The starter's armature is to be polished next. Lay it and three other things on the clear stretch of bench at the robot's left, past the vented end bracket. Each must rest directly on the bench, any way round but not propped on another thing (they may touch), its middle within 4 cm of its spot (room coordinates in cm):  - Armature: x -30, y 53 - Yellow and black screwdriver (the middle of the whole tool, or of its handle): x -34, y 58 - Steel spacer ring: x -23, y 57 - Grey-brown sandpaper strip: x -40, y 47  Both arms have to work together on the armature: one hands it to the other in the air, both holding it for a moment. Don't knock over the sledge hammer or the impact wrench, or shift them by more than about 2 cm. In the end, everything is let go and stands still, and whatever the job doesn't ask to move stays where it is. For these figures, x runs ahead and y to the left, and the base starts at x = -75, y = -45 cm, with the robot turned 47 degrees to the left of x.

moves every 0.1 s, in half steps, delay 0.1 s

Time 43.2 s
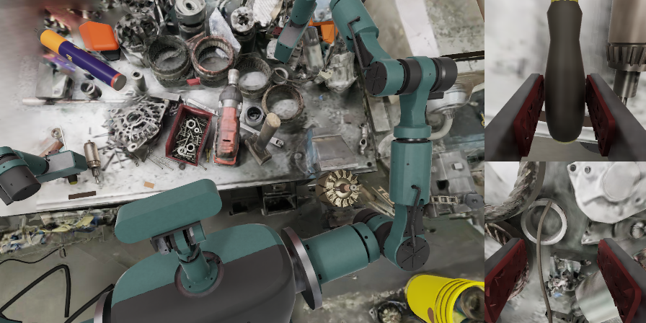C577 R542706380500600500547500588044e570614315 L387724290498600507596499529024e339637233 E500550

L498532499
L500522500
L501520498
L500510500
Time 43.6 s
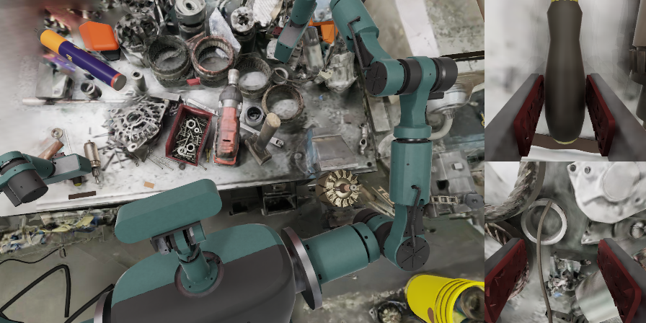C577 R542705380500600500547500588044e570614315 L386730290498600507596499529024e339640234 E500550

hold
hold
hold
R503526499500500500476 L500500500500500500517
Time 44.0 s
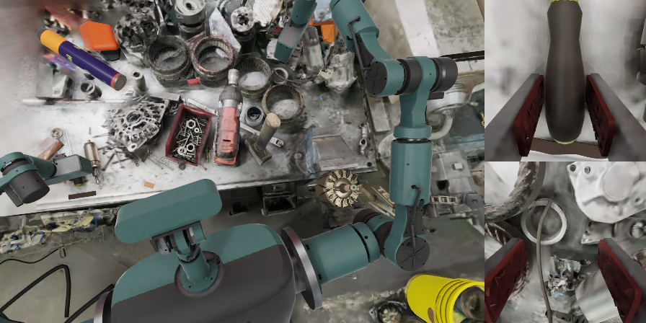C577 R542705380500600500547500588044e570615315 L386730290498600507596500529024e339641234 E500550

R504552499500500500476 L500500500500500500517
R504568499498500499490 L500500500500500500511
R503574499
R501564498 L500474500
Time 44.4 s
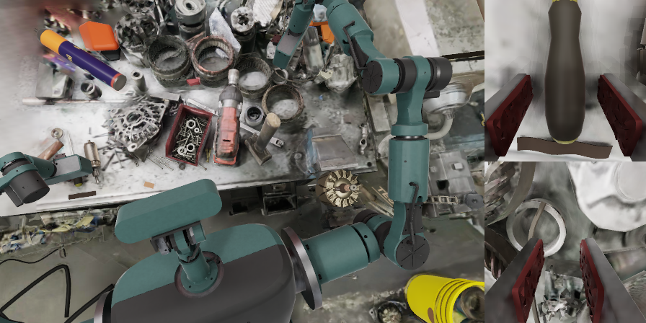C577 R543719380500600500547500588022e570618317 L386731290498600507596500529041e339639233 E500550

R501552498 L500446500
R501538498 L502416501
R501526498 L500394500
R500514500500498500479 L501410503
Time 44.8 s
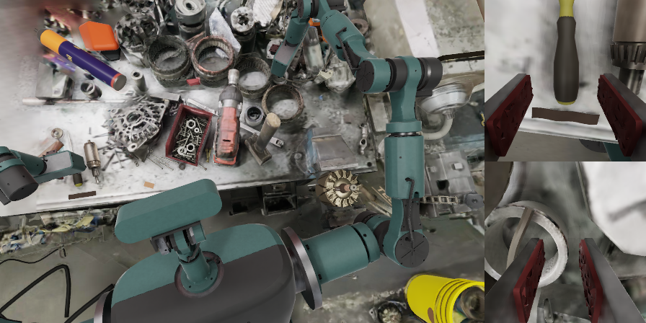C577 R543727380500600500548500588021e569622320 L386714290498600506596500529041e339634231 E500550

R500504500500498500479 L501434503
R500500500500500500492 L500468500
R500500500500500500492 L500492500
R500500500500500500492
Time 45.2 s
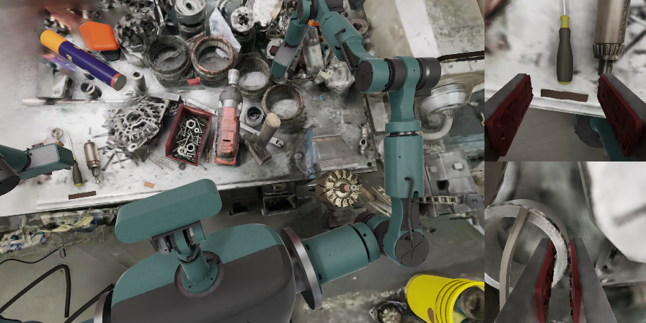C577 R543728380500600500547500588008e569622320 L386705290498600507596499530041e341629229 E500550

hold
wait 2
R513498511 L509494503502498494540
R523498520 L521490507504498489540
R526498524 L532484511507498481526
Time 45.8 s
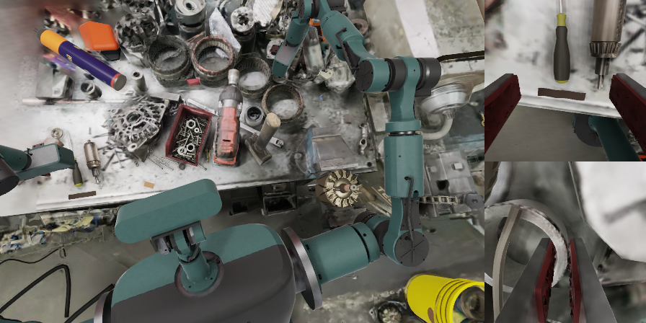C577 R545727382500600500547500588008e570623321 L388704291502600508595496530075e340629228 E500550

R524496523 L540478514509496474508
R514486513 L547474516511496468500
R503476503 L553472518512494466500
R500456500 L557468520512494464500
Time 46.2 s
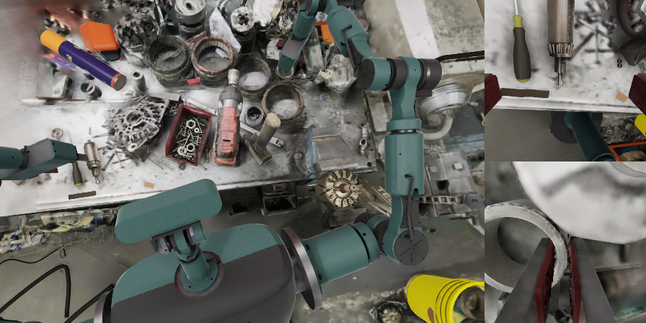C577 R548725385500600499547501588008e572624321 L399699294524596517591471531082e336633225 E500550

R500440500 L557468520512496464500
R501424492 L555470519512496464500
R500412483 L555470519512494464500
R496400473 L553470518512494464500
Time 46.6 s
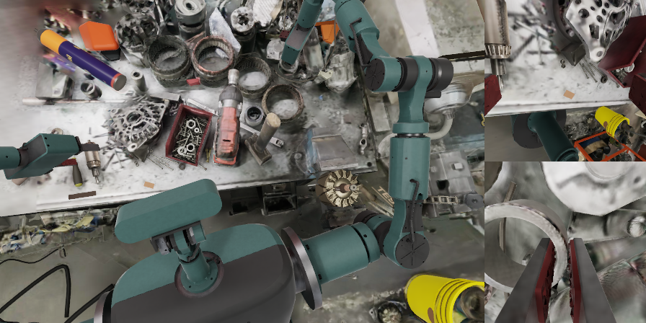C577 R549709383500600499546501589008e573616317 L411692299549583527578445530082e332639222 E500550

R498394463 L555470519512496464500
R499390461 L555470519511496463500
R496390463 L555470519511494463500
R491384465504496512492 L555472519512494464500
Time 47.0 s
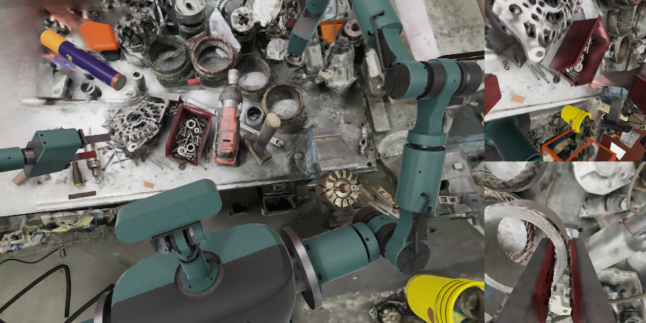C577 R548686375500600499547501588008e576605307 L423685303568563537558423526082e329646221 E500550

R486382466505492521492 L554470516512496464500
R477390469507484534492 L553470518511496463500
R467396472511478548492 L555472519511496463500
R439422462509478552492 L555470519512494464500
